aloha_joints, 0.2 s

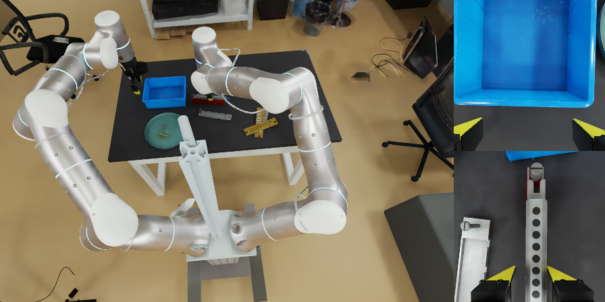R joints 45 -73 -26 75 -15 30 -39, 710 -7 63, 1 0 -100, 99 -17 1, 28. L joints 0 -49 7 55 41 13 85, 783 376 112, -1 0 -100, -100 3 1, 85. Camera -173 -29 1036, 48 -3 -88, -9 -100 -2
[-0.005, -0.847, 0.121, 0.967, 0.717, 0.218, 1.480, 1.00, 0.792, -1.268, -0.456, 1.314, -0.254, 0.523, -0.679, 0.33]

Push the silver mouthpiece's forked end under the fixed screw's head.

[-0.005, -0.847, 0.121, 0.967, 0.717, 0.218, 1.480, 1.00, 0.783, -1.275, -0.453, 1.300, -0.251, 0.513, -0.684, 0.00]
